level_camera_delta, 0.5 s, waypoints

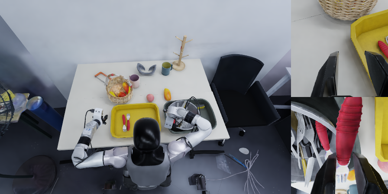R 162 954 478, 3 96 29, -96 -5 27, 18. L -276 949 487, 20 57 80, 97 -1 -24, 32. Camera 1071, 0 83 55, 100 0 0

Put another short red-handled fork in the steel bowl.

R636481502509518499482 L500499500500500500501
